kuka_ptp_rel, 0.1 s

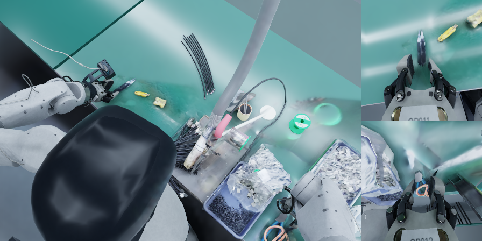R joints 57 -58 -83 -110 60 24 45, 365 -321 48, 0 -7 -100, -5 -100 7, 33. L joints -10 35 44 -126 30 -2 -19, 312 444 24, 74 -9 -67, -18 -98 -7, 36. Camera 17 -169 1094, 31 28 -91, 67 -74 0

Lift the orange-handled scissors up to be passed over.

R: PTP_REL {A1 0.79, A2 1.06, A3 -0.83, A4 -0.12, A5 0.82, A6 0.69, A7 -0.33}
R: GRIP(34.3)
L: GRIP(36.9)
